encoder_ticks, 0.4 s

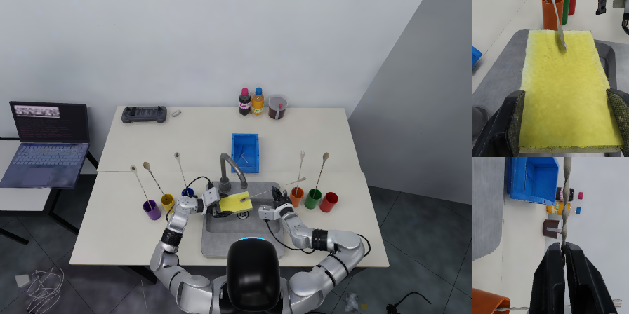R joints -76 -69 89 -35 8 52 -18, 372 -101 156, 92 29 -26, 24 13 96, 4. L joints -40 45 -14 0 -28 30 -64, 319 64 137, 22 -89 -41, -97 -24 1, 58. Camera -86 32 1086, 54 1 -84, 0 -100 -1
1187,1265,3066,1651,2140,2642,1840,4,1588,2555,1888,2046,1734,2392,1318,58

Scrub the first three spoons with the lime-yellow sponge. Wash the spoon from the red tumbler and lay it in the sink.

1120,1302,3062,1612,2189,2744,1954,0,1715,2646,1995,2094,1701,2277,1233,35
